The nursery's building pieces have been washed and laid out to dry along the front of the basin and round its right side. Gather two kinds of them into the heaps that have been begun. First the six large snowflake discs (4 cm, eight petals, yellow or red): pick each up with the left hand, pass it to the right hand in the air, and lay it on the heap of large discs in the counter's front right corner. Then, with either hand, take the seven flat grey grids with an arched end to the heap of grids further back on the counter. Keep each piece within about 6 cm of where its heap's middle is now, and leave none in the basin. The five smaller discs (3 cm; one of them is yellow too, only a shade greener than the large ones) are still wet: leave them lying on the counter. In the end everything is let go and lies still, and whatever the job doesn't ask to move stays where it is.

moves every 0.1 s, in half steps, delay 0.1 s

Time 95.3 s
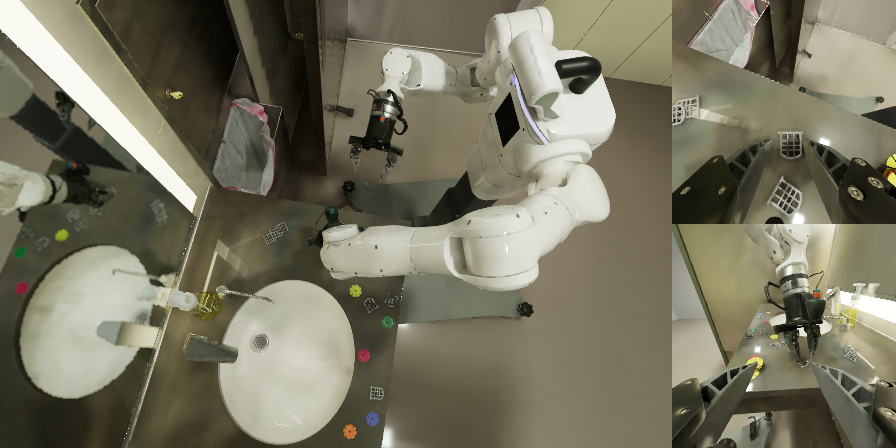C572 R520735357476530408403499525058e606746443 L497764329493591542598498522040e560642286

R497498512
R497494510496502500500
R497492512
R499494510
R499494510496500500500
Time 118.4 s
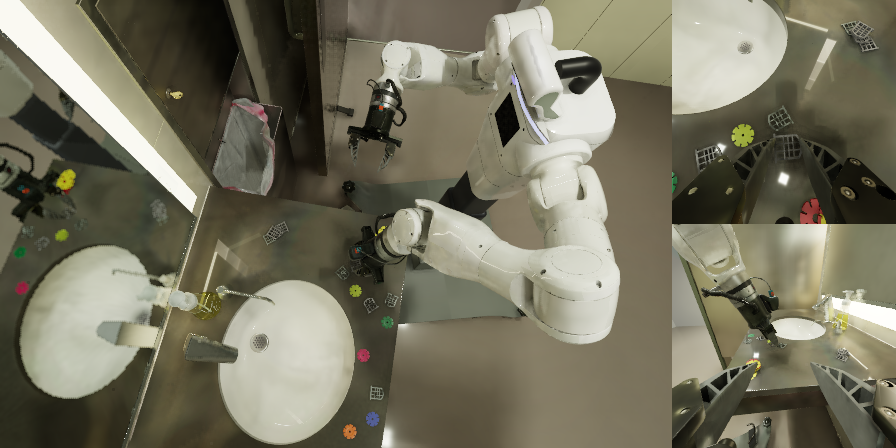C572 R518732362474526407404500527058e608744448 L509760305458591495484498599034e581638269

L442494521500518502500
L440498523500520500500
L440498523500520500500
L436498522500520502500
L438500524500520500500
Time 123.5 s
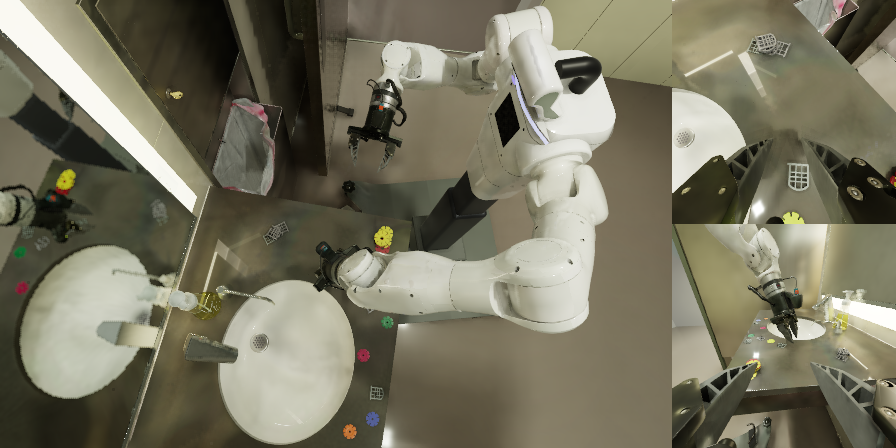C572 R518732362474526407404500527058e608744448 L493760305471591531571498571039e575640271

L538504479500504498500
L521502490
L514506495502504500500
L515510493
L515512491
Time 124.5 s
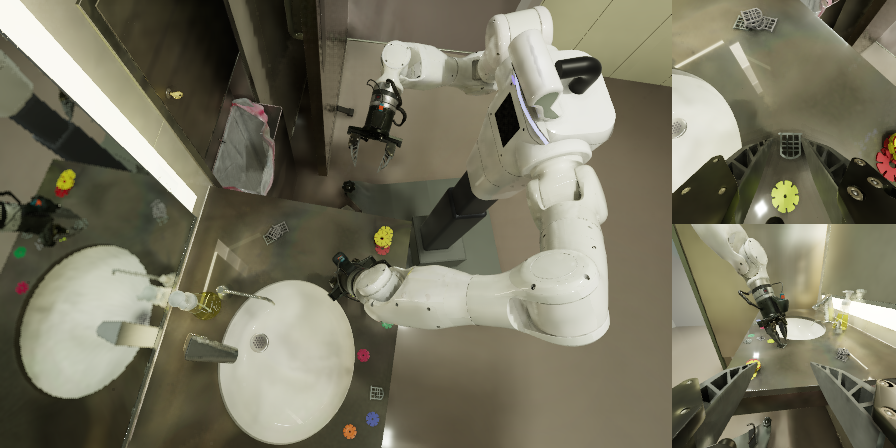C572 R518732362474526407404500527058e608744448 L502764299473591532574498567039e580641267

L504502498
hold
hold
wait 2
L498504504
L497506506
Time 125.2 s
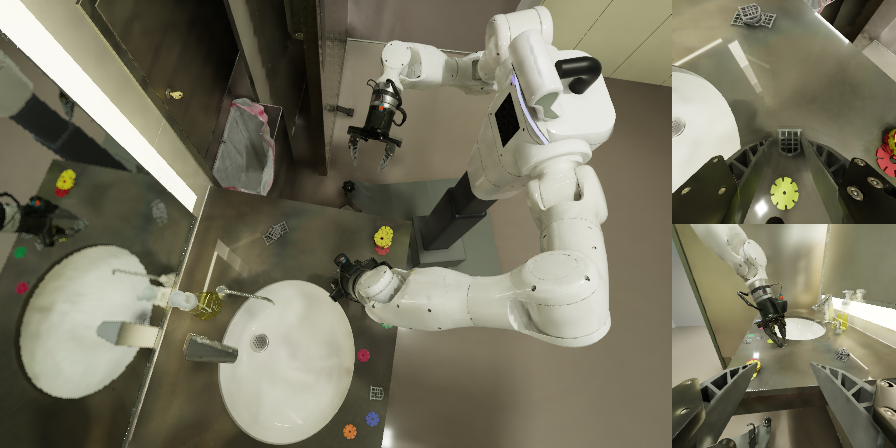C572 R518732362474526407404500527058e608744448 L503764299473591532574498567039e580641267

L499508506
L497508506
L500508504
L500506502
L498504500
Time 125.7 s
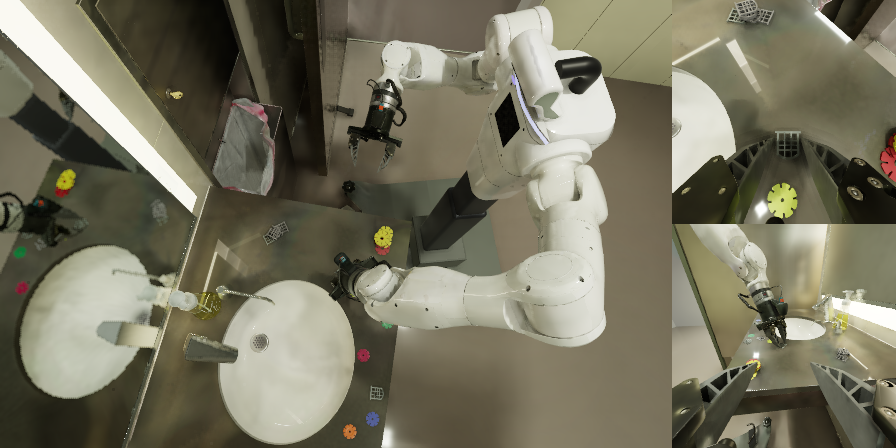C572 R518732362474526407404500527058e608744448 L503766300473591533574498567039e579642267

L498504502
L498504502
L498504500
L500504500
L500500500
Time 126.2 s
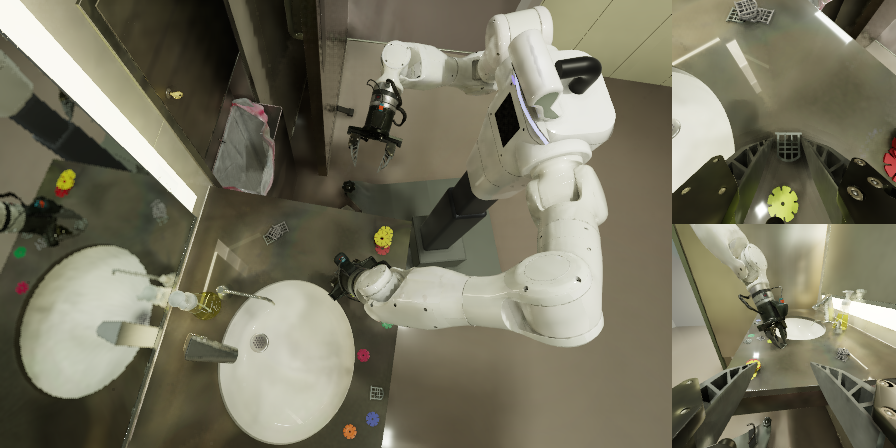C572 R518732362474526407404500527058e608744448 L503767300473590533574498567039e579643267

hold
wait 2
L500502500500500500487
L500502500500500500487
L500502500500500500492
hold
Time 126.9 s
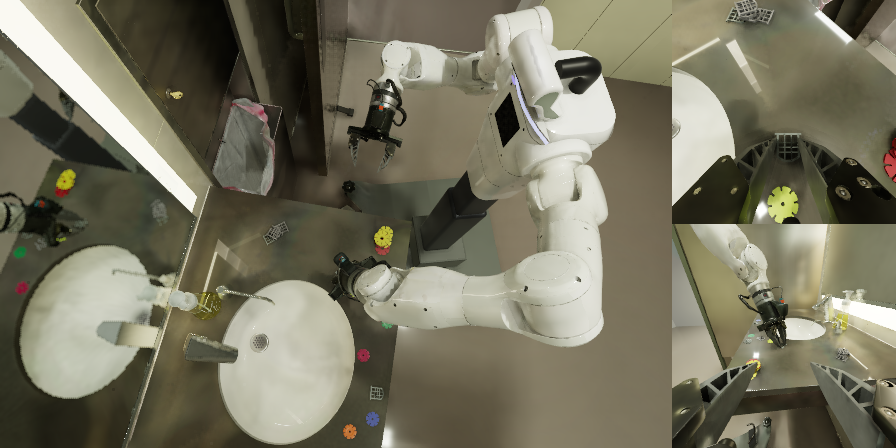C572 R518732362474526407404500527058e608744448 L503767300473590533574498567030e579642267

L500498500
L500492500
L500472500500500500507
L500456500
L498468500
L500490502
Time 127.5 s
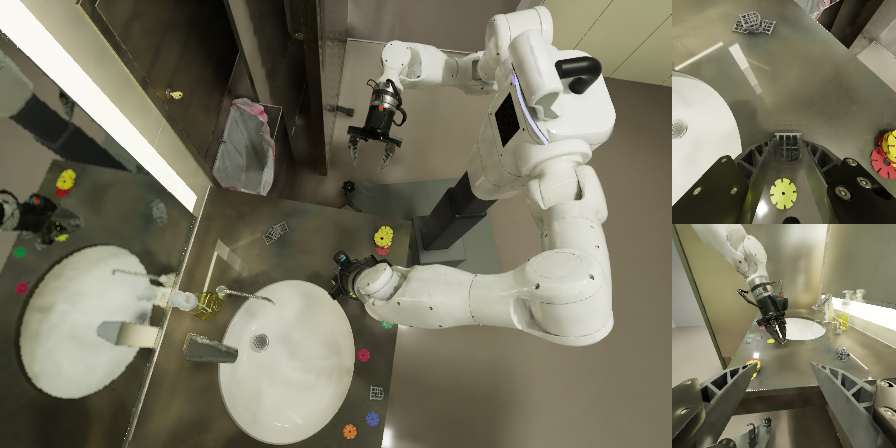C572 R518732362474526407404500527058e608744448 L502761300472590533574499567030e581640267

hold
hold
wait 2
L485494509500496500500
L472488516500494500500
L456488524500494502500
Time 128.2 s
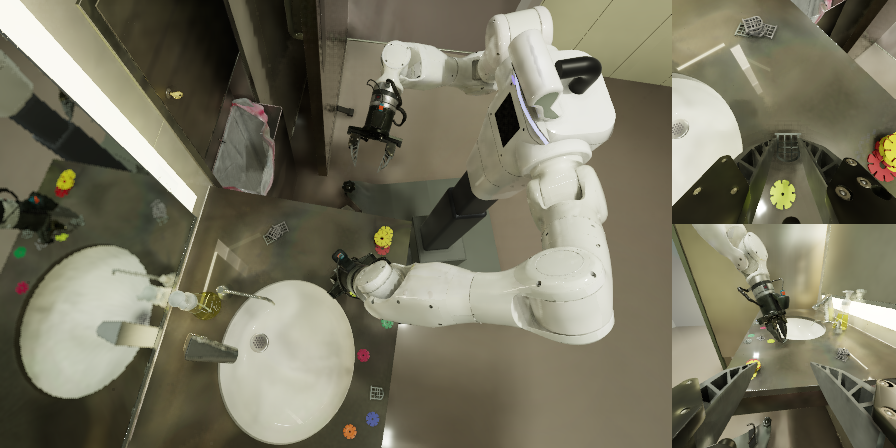C572 R518732362474526407404500527058e608744448 L501760301472591532573498568030e580640268

L447494527500492500500
L445498533500490500500
L443498533500490502500
L443500533500492500500
L441500533500492500500
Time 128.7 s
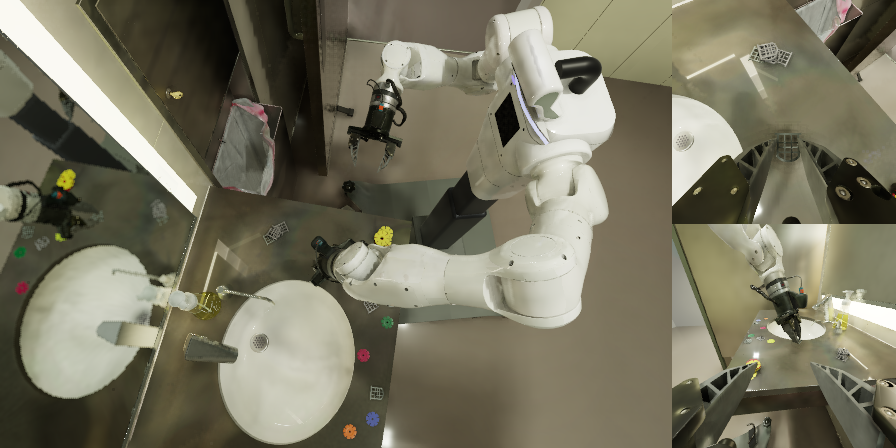C572 R518732362474526407404500527058e608744448 L487759310470591530567498574030e570641275

L441498533500490502500
L443498531500490502500
L443500531500490500500
L441500533500490500500
L439498533500490502500
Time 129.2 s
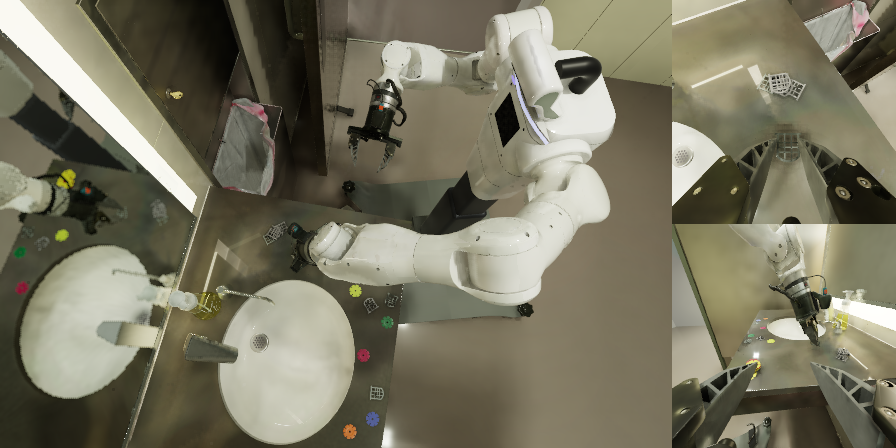C572 R518732362474526407404500527058e608744448 L472759319467591527560498580030e560645283

L441498531500490502500
L464498517
L469500515500496500500
L464504517500494500500
L464502523
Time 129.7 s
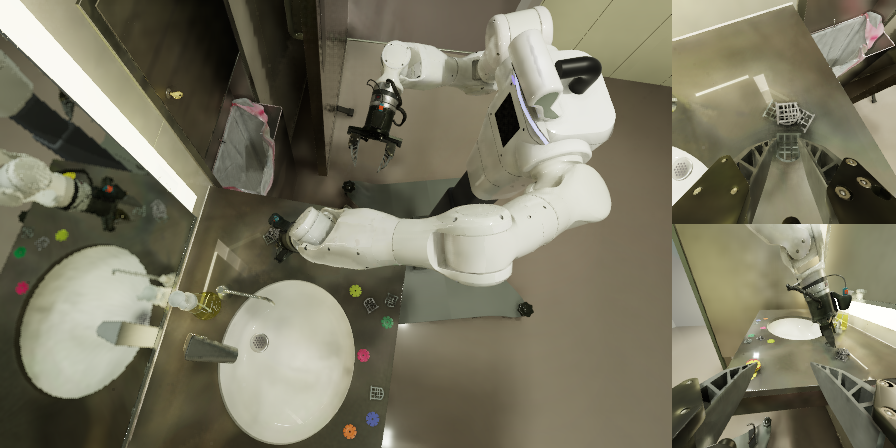C572 R518732362474526407404500527058e608744448 L463759324466591524555498584030e554649289

L477500510500496500500
L483504509
L483508509500498502500
L485510509502498500500
L485506509502498500500
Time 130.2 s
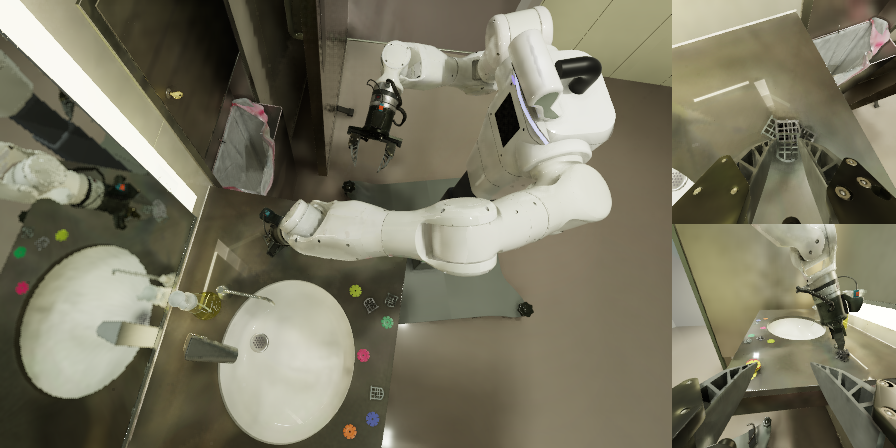C572 R518732362474526407404500527058e608744448 L458761327465591524553498585030e550652294

L487506507
L487506507500498500500
L487506507
L490504505500498502500
L496502502
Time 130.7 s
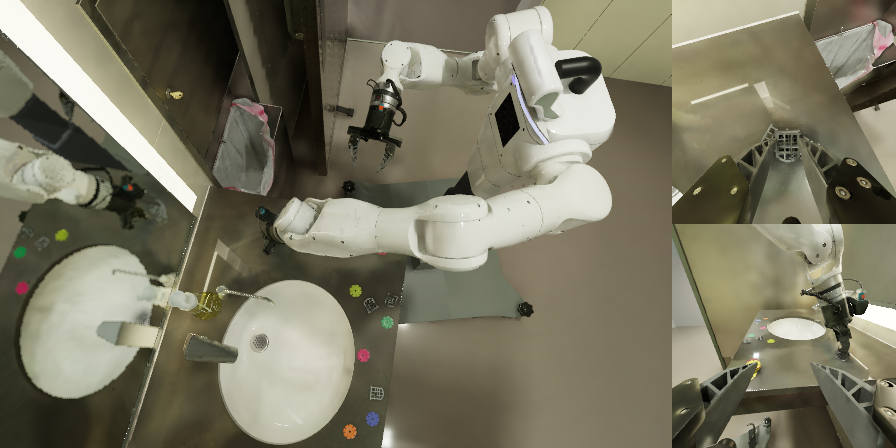C572 R518732362474526407404500527058e608744448 L454762329464591523551498586030e548655296

hold
hold
hold
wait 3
L500500500500500500514
L500500500500500500512
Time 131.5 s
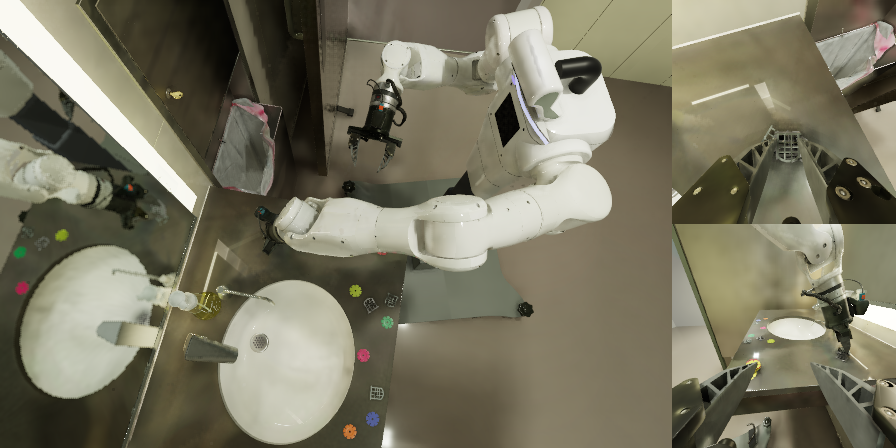C572 R518732362474526407404500527058e608744448 L454762329464590523551498586032e548655296

L500498500500500500508
L500494500
L509486493500502500500
L517480487500506500500
L530484475500510500500
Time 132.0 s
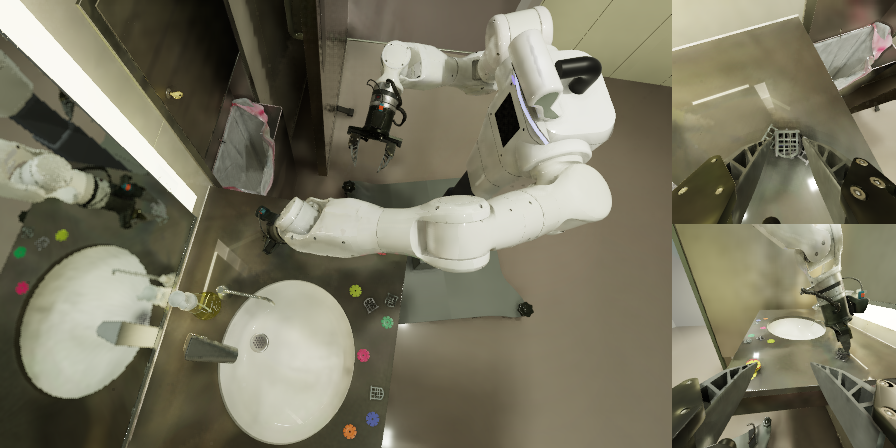C572 R518732362474526407404500527058e608744448 L456760328464590524553498585042e550653294

L543490468500510498500
L552496460498510498500
L556498463500510500500
L558500459500510500500
L558502459500510498500
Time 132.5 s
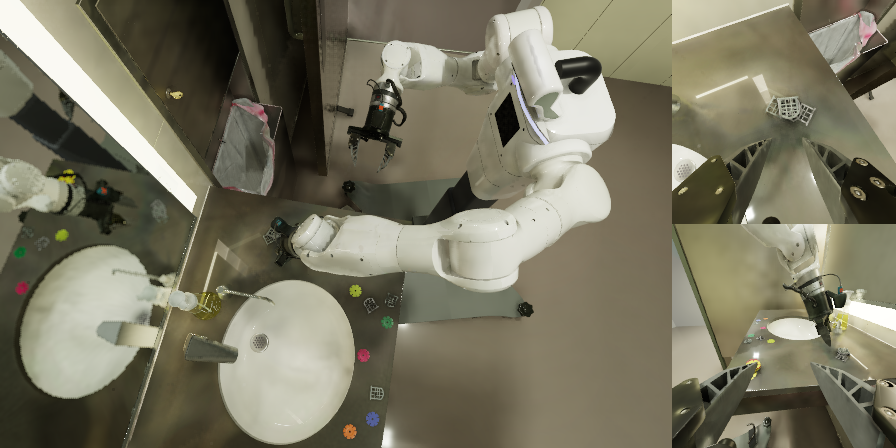C572 R518732362474526407404500527058e608744448 L467759319466590527559498580042e557647286

L558500461500510498500
L558500459500512500500
L556502459500512500500
L556502461500510498500e534482479
L556500461498510498500e536480481
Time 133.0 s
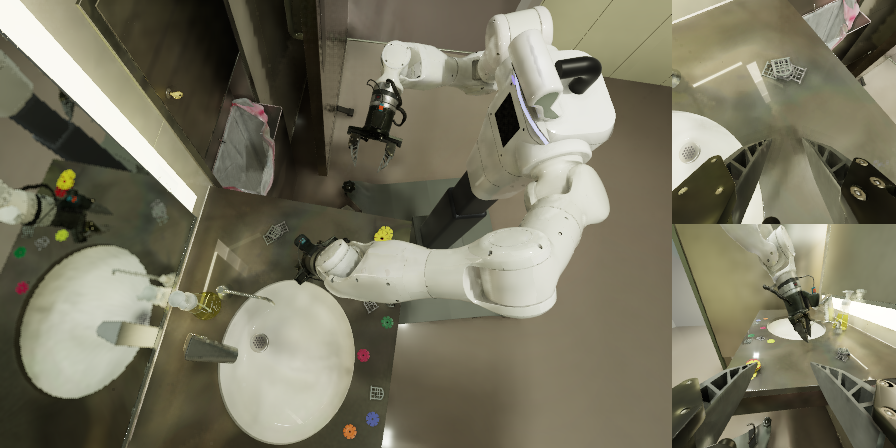C572 R518732362474526407404500527058e608744448 L482759308470590531568498573042e568643276

L556500457498512500500
L558500457500512500500
L558500459500510498500
L556500459500510498500
L554500459500510500500
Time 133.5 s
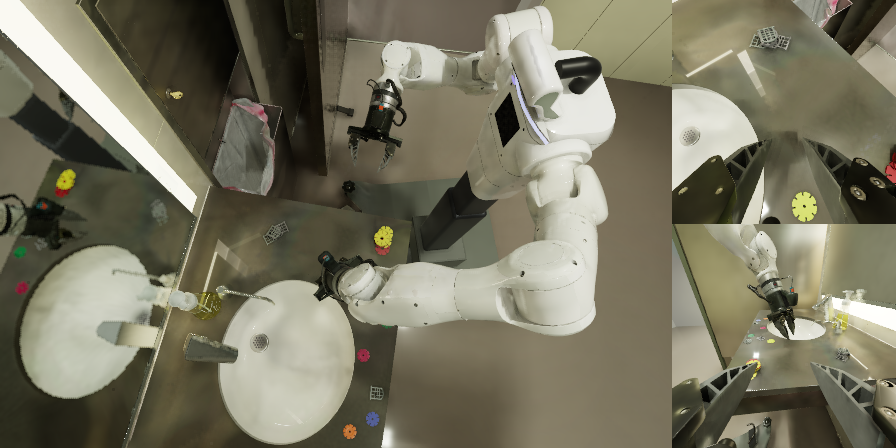C572 R518732362474526407404500527058e608744448 L496759297473590533575498566042e578640270

L556500457500510500500
L556500459500510500500
L556500459500510500500
L556500459500510498500
L532500475
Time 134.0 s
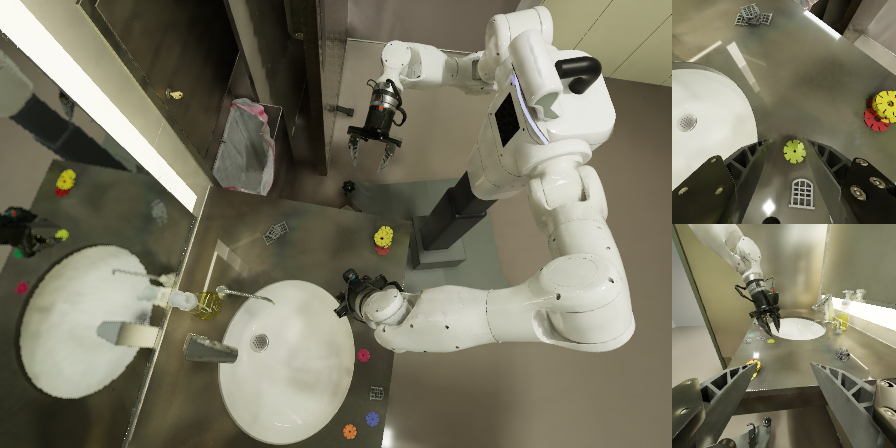C572 R518732362474526407404500527058e608744448 L509759288476590536581498559042e587639265

L526504476500502500500
L532504475500506500500
L537508473e514494499
L519502486
L515508487498504500500
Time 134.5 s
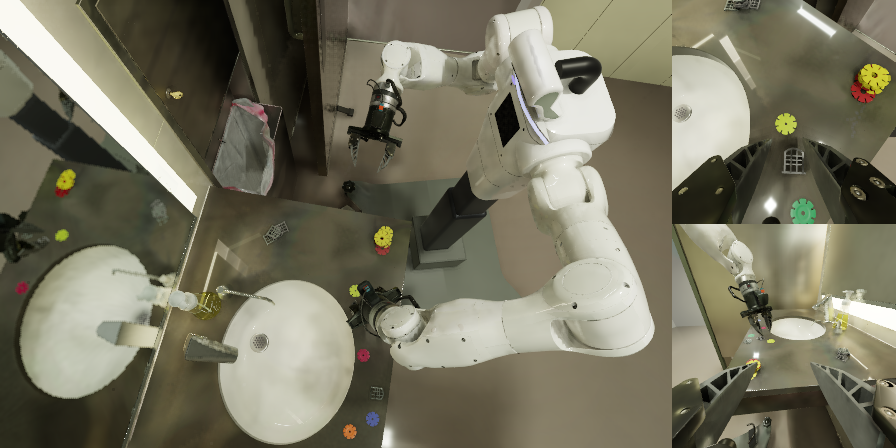C572 R518732362474526407404500527058e608744448 L517760281478590537583498556042e592639263

L513512489
L515514489
L513512491
L511510491500502500500
L509510491
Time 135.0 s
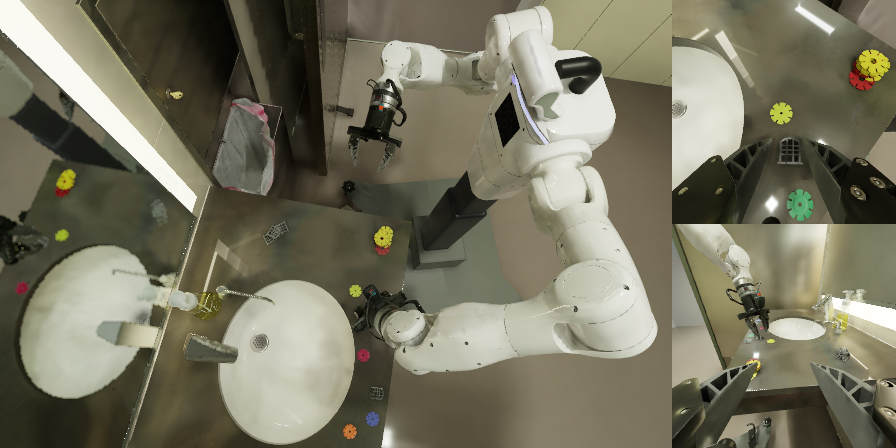C572 R518732362474526407404500527058e608744448 L520763280478590537584498554042e592639263

L509510489500502500500
L509508491
L507504495
L502502496
hold
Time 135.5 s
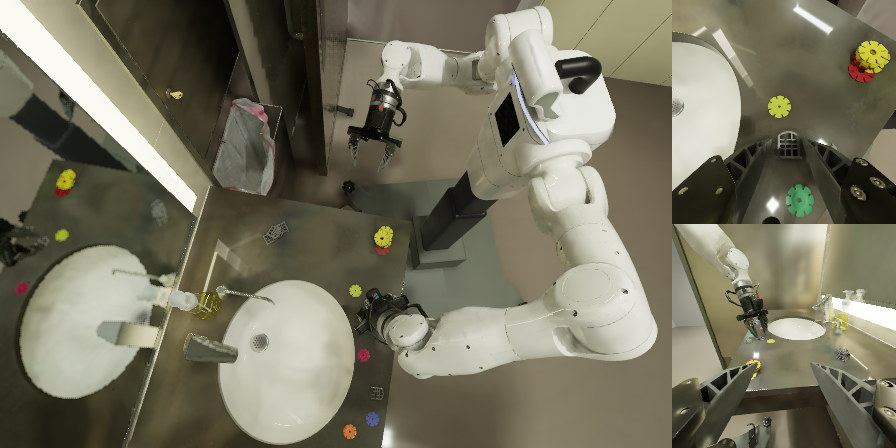C572 R518732362474526407404500527058e608744448 L521764278478590537585498553042e593640262

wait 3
L502506500
L502512502498500498500
L502512502
L500508500
L500506500
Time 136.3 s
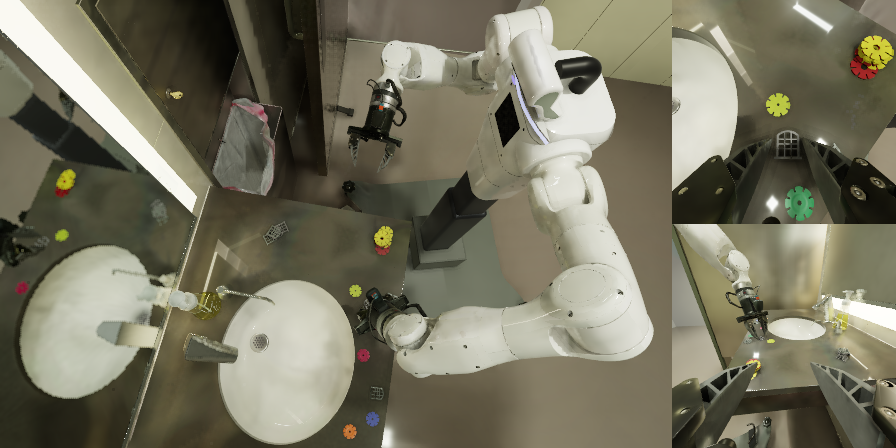C572 R518732362474526407404500527058e608744448 L522766278479591537585498553042e592641262

L498504500
L498504500
L500504498
L500504498
L500500500
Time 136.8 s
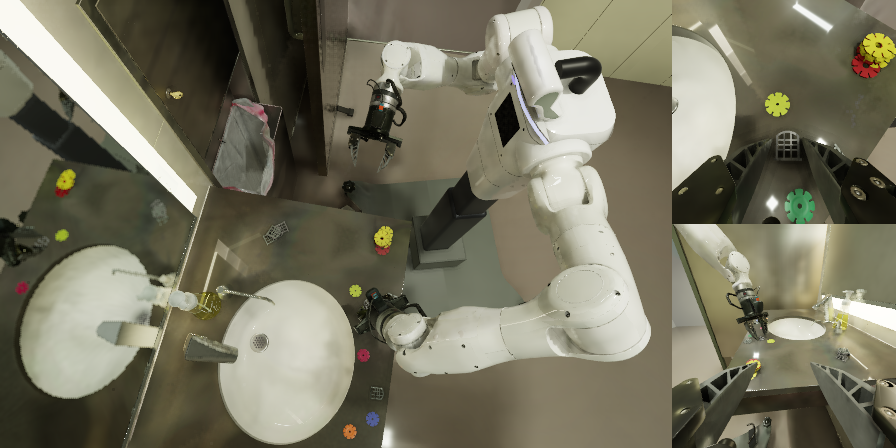C572 R518732362474526407404500527058e608744448 L521767279479591537585498553042e591641262

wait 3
L500502498500500500484
L500502498500500500484
L500502500500500500490
hold
L500496500
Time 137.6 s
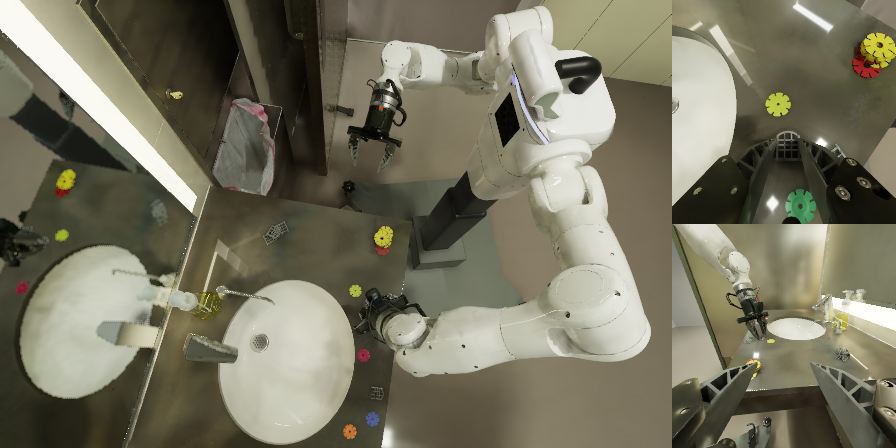C572 R518732362474526407404500527058e608744448 L521767279479591537585498553029e592641262

L500492500
L500472500500500500506
L498456502
L496468502
L500490500
hold
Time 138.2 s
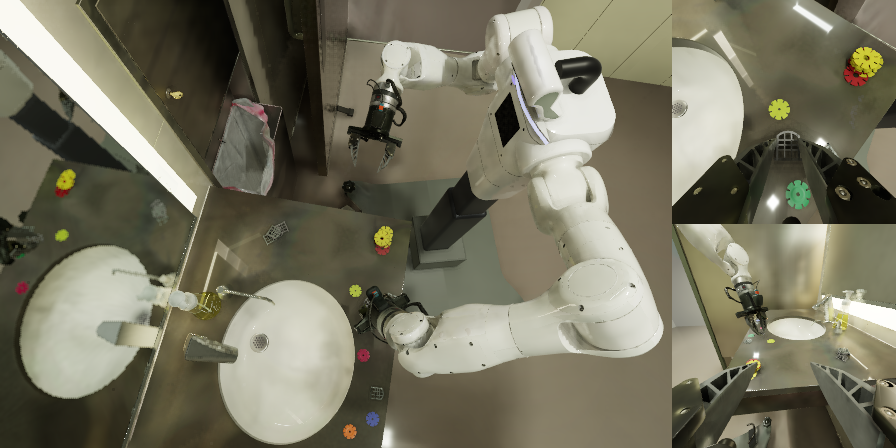C572 R518732362474526407404500527058e608744448 L521761279479591536585498553029e593638263

hold
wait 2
L485490511500496500500
L472484522500492500500
L455486534500492502500
L448494540500492500500
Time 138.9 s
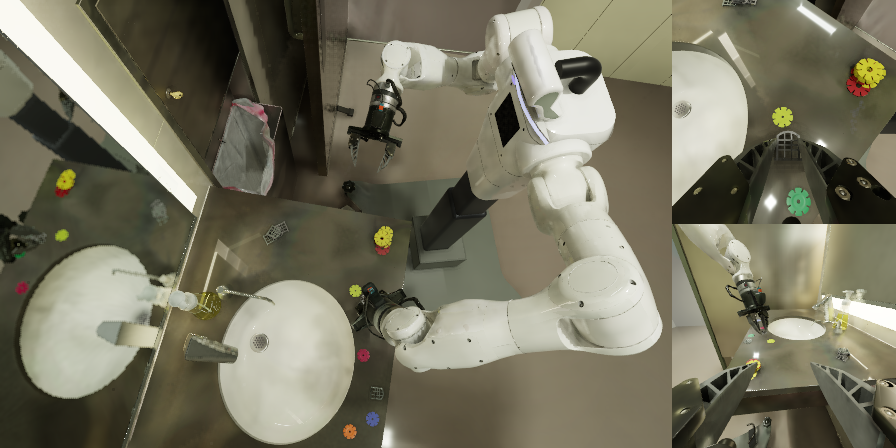C572 R518732362474526407404500527058e608744448 L518759281478591536582498557029e592637264

L444498543500490500500
L442498541500490502500
L444500543500490500500
L442500543500490500500
L440500543500490502500
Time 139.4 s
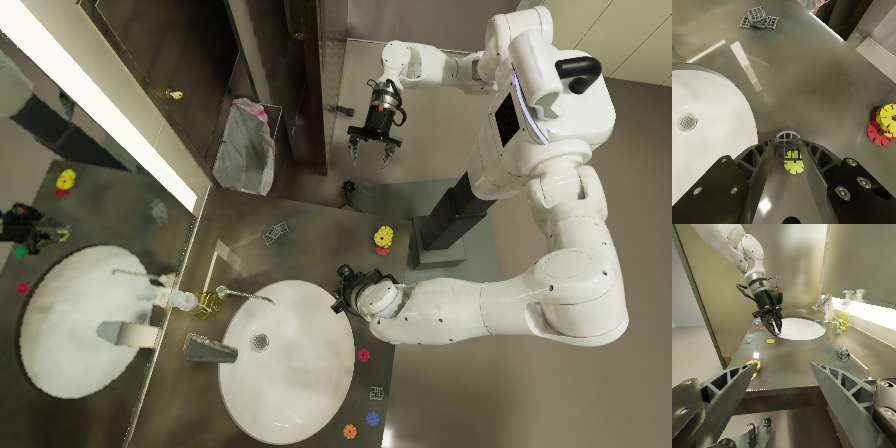C572 R518732362474526407404500527058e608744448 L504758292475591534577498564029e583638268

L442500541500490500500
L442500543500488500500
L440500541500488502500
L442500543500490500500
L442500541498488500500
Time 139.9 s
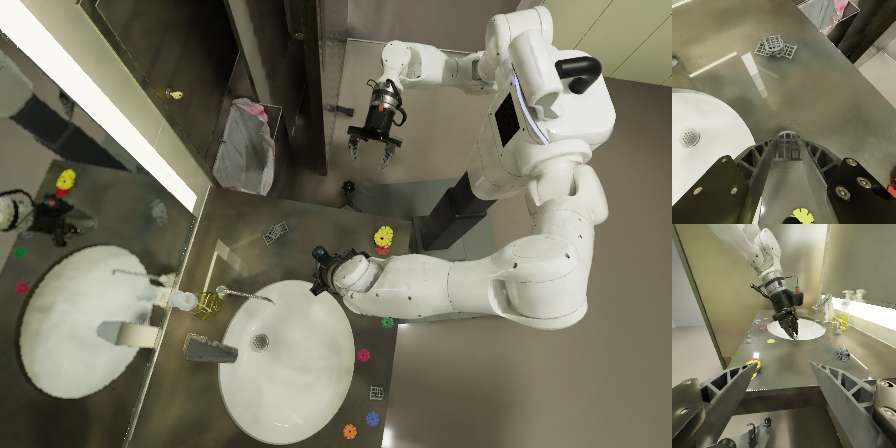C572 R518732362474526407404500527058e608744448 L489758303471591531569497572029e572640274

L440498543500488502500
L442500543500490502500
L442500541500490500500
L442500543500488500500
L440500541500488502500
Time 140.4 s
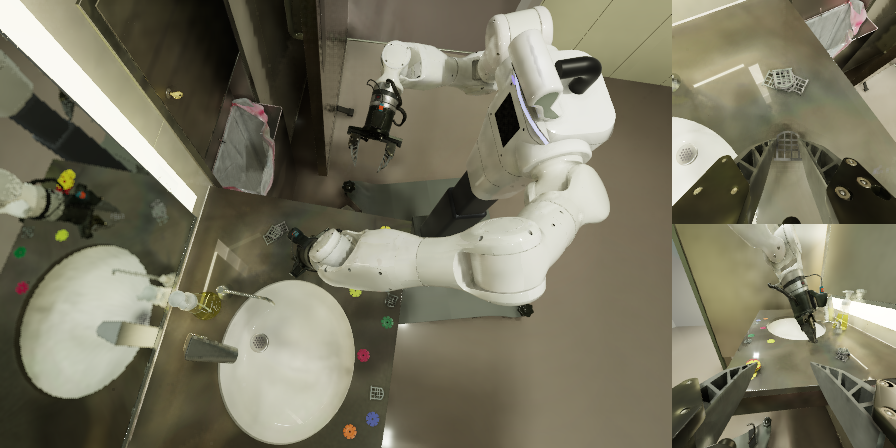C572 R518732362474526407404500527058e608744448 L473758315468591527560498580029e561644283

L442500543500490502500
L464500523
L468500521500496500500
L464502521500492500500
L463500529500494500500
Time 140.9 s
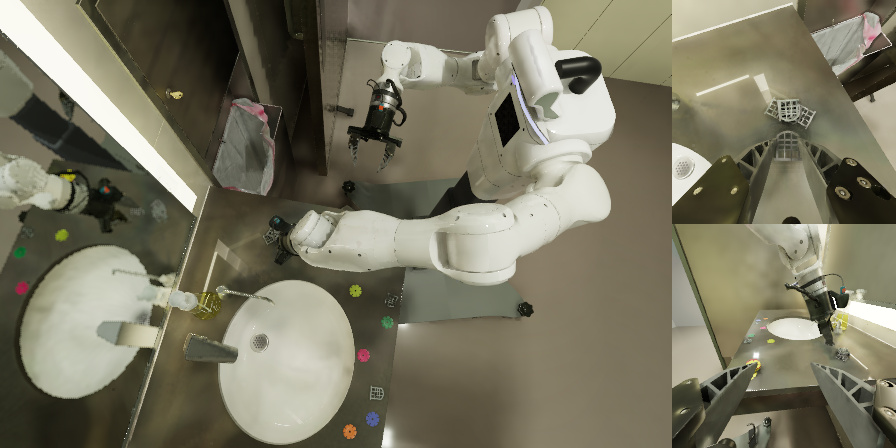C572 R518732362474526407404500527058e608744448 L462758324466590525555498583029e554648290

L479502514
L481506512500498502500
L483510511500496500500
L485510513
L485506509
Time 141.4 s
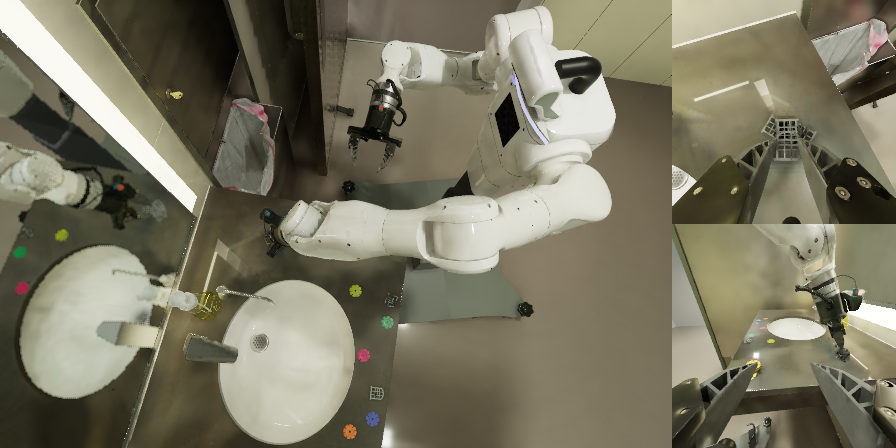C572 R518732362474526407404500527058e608744448 L458760327465591524553498585029e550651294

L487506509500498502500
L489506509
L489508509500498500500
L489506509
L493504505
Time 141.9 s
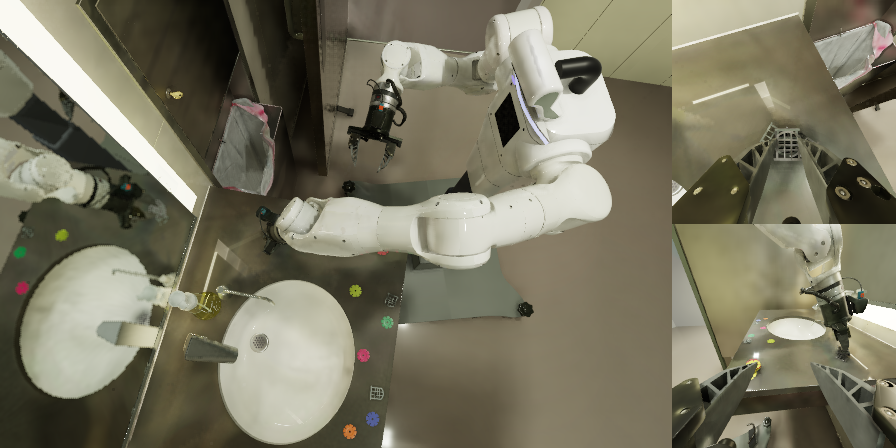C572 R518732362474526407404500527058e608744448 L455761329465591523552498586029e549653296

hold
hold
hold
L500500500500498500514
L500500500500498500512
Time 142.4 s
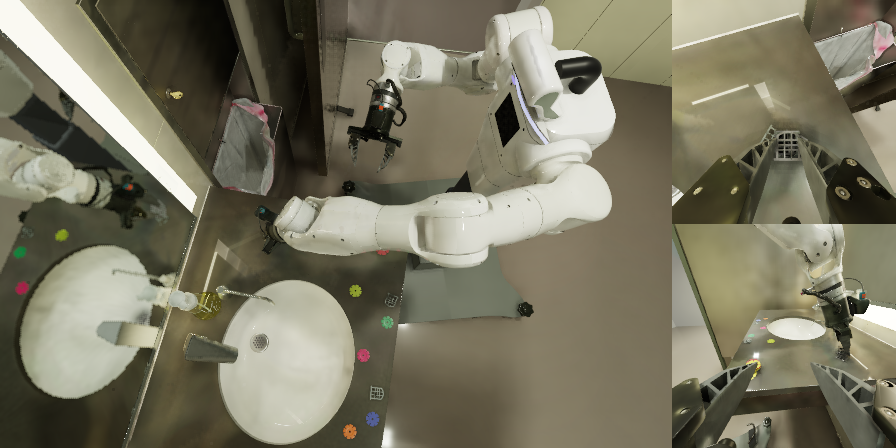C572 R518732362474526407404500527058e608744448 L455762329464591523551498586032e548654297

L500496502500500500508
L500494500
L509486495
L521480490
L536482475500498500500
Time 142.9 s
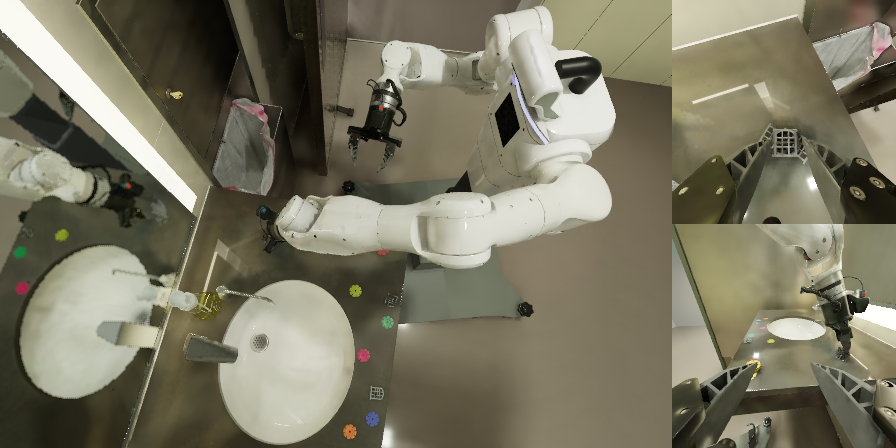C572 R518732362474526407404500527058e608744448 L456760329464591523551498586041e550652296

L549490470
L557498467500496500500
L561500467
L565500466
L563500466500498500500
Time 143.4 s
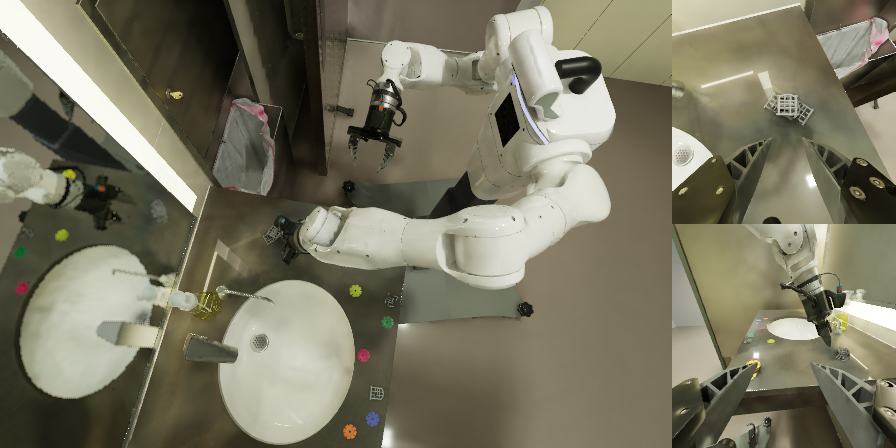C572 R518732362474526407404500527058e608744448 L469758320464590522549498587041e558644286

L563500466
L563502466500498498500
L563502466
L561500465500496500500
L563500466
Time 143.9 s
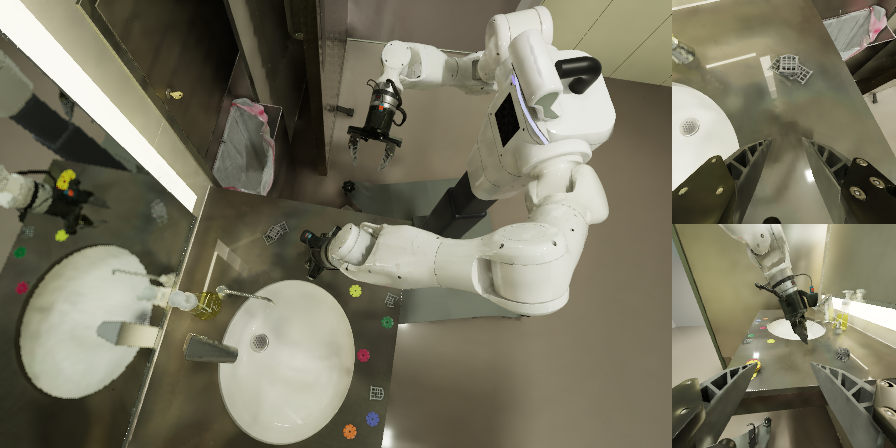C572 R518732362474526407404500527058e608744448 L484758311464591522547498588041e570639277

L563500466
L563500466500498500500
L561500465
L561500467500496500500
L561500467
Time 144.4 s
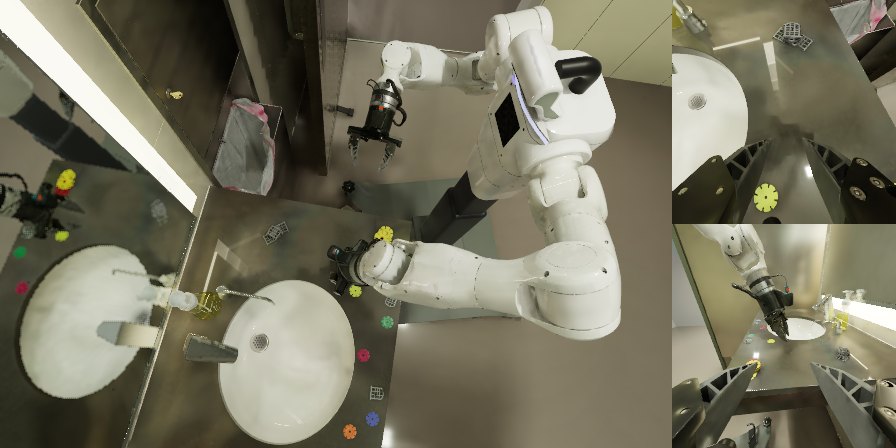C572 R518732362474526407404500527058e608744448 L502758301463591521545498589041e585636268

L563500468
L563500468500496500500
L561500467e555484497
L561500467e552482503
L563500466502498500500
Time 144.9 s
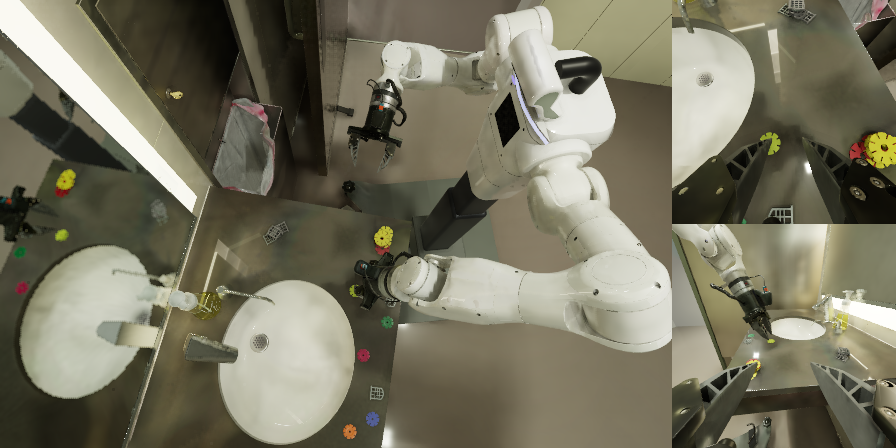C572 R518732362474526407404500527058e608744448 L516758293462591520544499590041e598634265

L561500465
L536502479500496500500
L532504483
L536504481
L538508479
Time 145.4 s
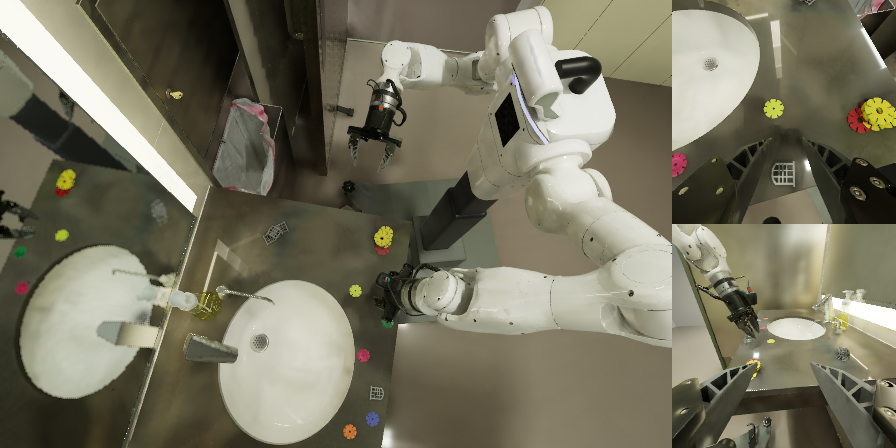C572 R518732362474526407404500527058e608744448 L528759286462590520542498591041e608631266

L521504488
L515508493
L510514495
L512516495
L510514495
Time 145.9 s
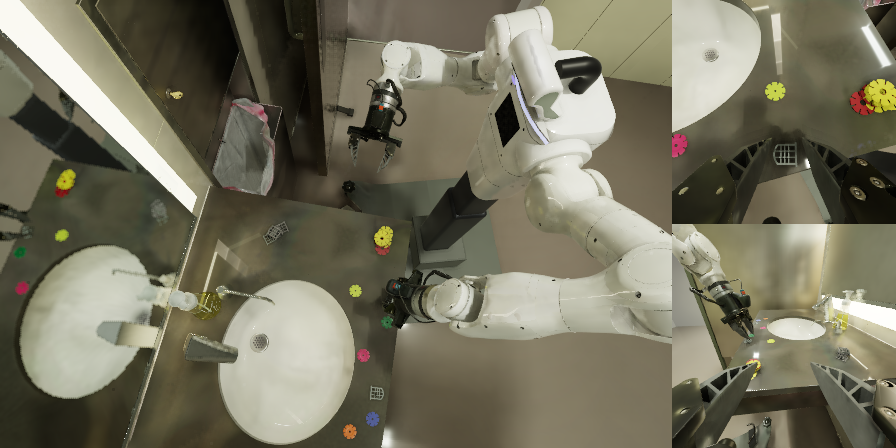C572 R518732362474526407404500527058e608744448 L533761283462590520542498591041e610630267

L510512495500498500500
L510512495
L510512497
L508510497
L504506498
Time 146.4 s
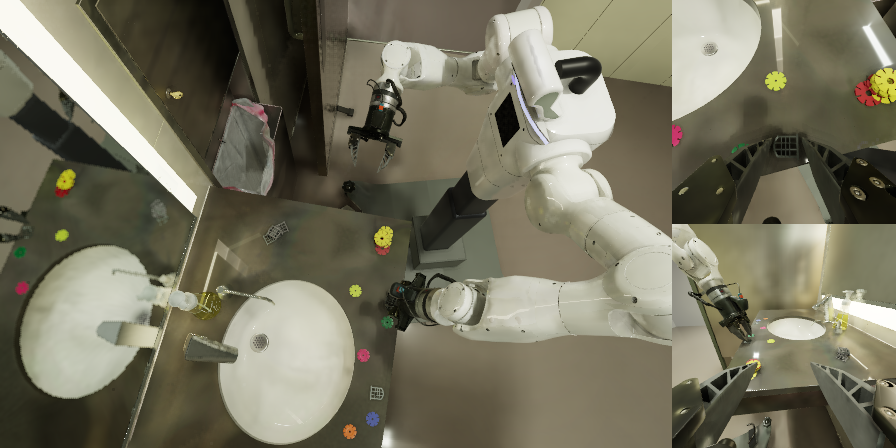C572 R518732362474526407404500527058e608744448 L535764282462590519542498591041e610631266

hold
hold
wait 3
L500504498
L498506496500498498500
L498508496
